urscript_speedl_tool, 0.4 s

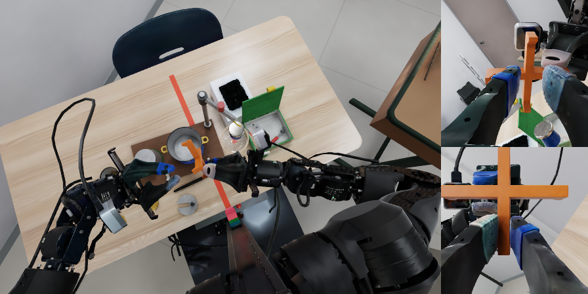R -26 441 48, -98 -20 7, -13 82 56, 7. L -91 411 32, 94 -21 27, 34 56 -75, 19. Camera 770, 0 98 20, 100 0 0

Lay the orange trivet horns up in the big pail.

speedl(in_tool([0.000, 0.000, 0.000, 0.00, 0.00, 0.00]), a=5) # right
rq_move(255) # right
speedl(in_tool([0.002, 0.000, 0.002, 0.01, 0.02, -0.01]), a=5) # left
rq_move(199) # left
